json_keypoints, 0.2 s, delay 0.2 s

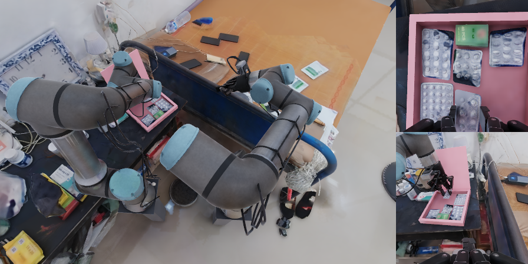R 438 -120 267, 26 72 -65, 86 -47 -18, 1. L 513 281 64, 9 -7 -99, -77 63 -11, 36. Camera -196 -50 1042, 47 1 -88, 6 -100 2
{"right": {"points": [406.9, -206.0, 344.1, 429.3, -114.9, 268.5, 447.1, -124.8, 264.8]}, "left": {"points": [501.9, 289.1, 182.9, 491.7, 298.6, 60.5, 534.5, 263.4, 66.9]}}

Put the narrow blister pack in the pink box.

{"right": {"points": [406.9, -206.1, 344.3, 429.5, -115.2, 268.7, 447.0, -124.8, 265.1]}, "left": {"points": [507.2, 289.1, 146.1, 509.8, 287.0, 25.7, 525.4, 274.4, 28.0]}}
